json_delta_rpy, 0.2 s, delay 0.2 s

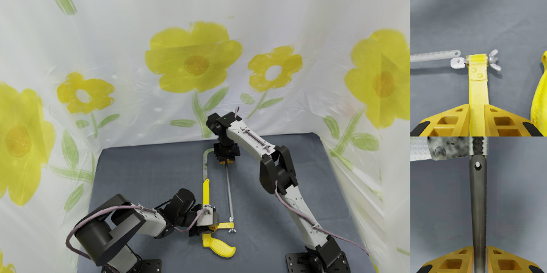R 403 -40 25, -9 -2 -100, 1 -100 2, 9. L 142 24 31, -4 -83 -56, -100 6 -2, 11. Camera -107 47 950, 57 0 -82, -4 -100 -2

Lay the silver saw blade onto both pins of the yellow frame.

{"right": {"position": {"x": -0.6, "y": 0.9, "z": -4.8}, "grip": 0.00}}
